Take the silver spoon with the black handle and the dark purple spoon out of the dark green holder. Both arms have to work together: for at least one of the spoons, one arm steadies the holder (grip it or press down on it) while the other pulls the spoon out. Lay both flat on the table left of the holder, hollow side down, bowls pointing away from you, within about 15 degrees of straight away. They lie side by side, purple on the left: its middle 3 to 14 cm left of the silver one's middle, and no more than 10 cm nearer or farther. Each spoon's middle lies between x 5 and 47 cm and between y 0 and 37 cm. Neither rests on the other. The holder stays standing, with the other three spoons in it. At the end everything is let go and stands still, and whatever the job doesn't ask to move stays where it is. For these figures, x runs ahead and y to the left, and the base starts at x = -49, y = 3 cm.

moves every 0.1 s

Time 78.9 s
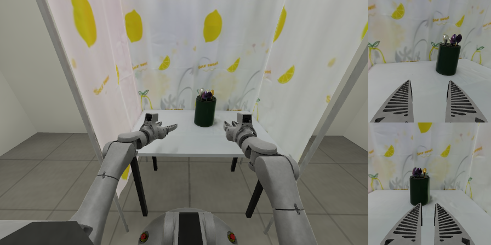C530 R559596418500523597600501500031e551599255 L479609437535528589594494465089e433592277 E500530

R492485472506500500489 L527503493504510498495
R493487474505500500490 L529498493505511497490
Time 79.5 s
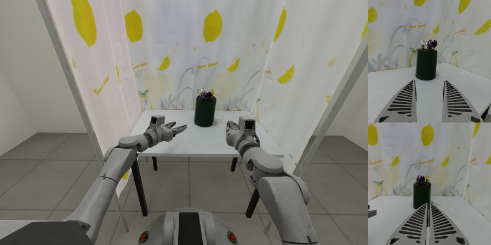C530 R555589406500514599600500500002e550599240 L498606432558516579581494442065e429590279 E500530

L520484496505509498495
L519484496505509498490
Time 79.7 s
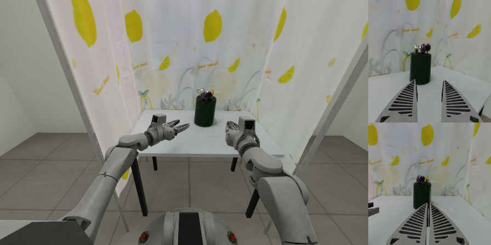C530 R555589406500514599600500500002e550599240 L502603431564513576577495436060e429589282 E500530

L526480494505512497489
L520483497504509498495
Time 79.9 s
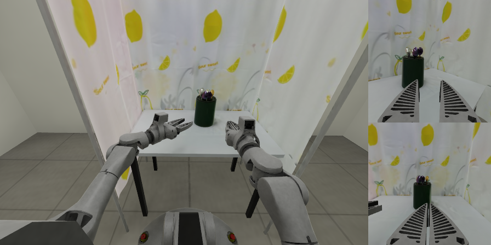C530 R555589406500514599600500500002e550599240 L507599429570509571571496430052e429588284 E500530

L516485498504508498490
L517486496504508498489
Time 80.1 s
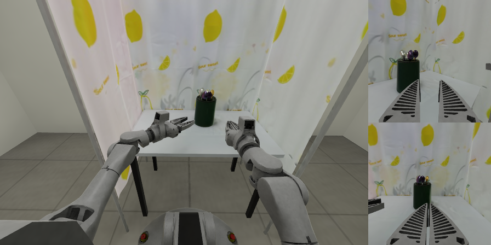C530 R555589406500514599600500500002e550599240 L510597428574507567567497426044e429586287 E500530

L516486497504507498495
L514488498504506498500
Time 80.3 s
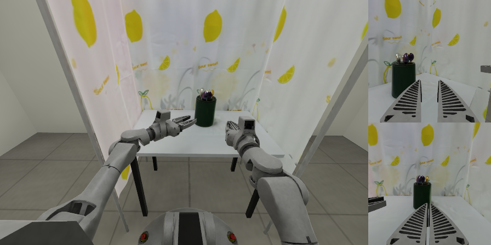C530 R555589406500514599600500500002e550599240 L513595428576505564564498424041e429585289 E500530

L509492499502504499500
L507492499502504499494
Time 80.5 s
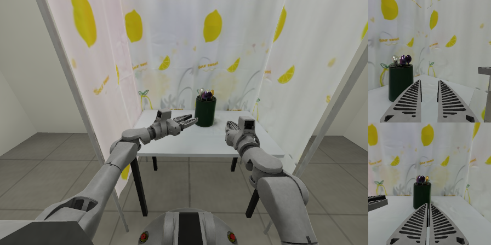C530 R555589406500514599600500500002e550599240 L515593427579503561561499421040e429584291 E500530

L508493498502504499494
L507494499501503499500
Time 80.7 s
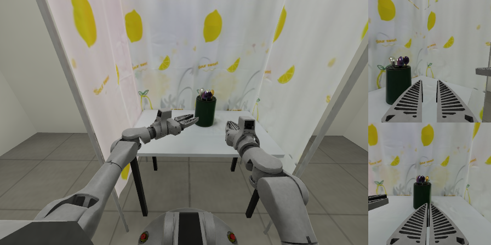C530 R555589406500514599600500500002e550599240 L516592427580502560560499420035e429583292 E500530

L507494499501503499500
L506495499
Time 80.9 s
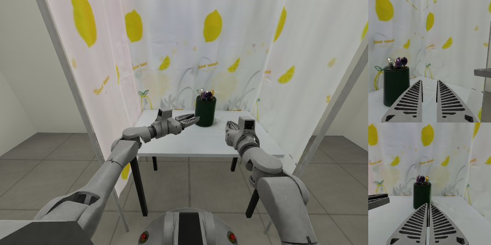C530 R555589406500514599600500500002e550599240 L517591427581501558558499419035e430582293 E500530

L506495499501502499500
L507495498501503499500
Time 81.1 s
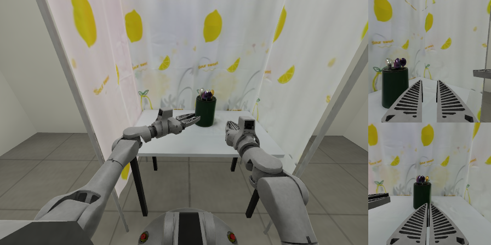C530 R555589406500514599600500500002e550599240 L518591427582501557557500418035e430582294 E500530

L504496499
L502497500
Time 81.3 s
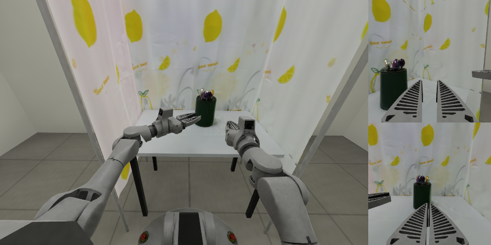C530 R555589406500514599600500500002e550599240 L519590427583500556556500417035e430581295 E500530

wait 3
B505500500
B510500500
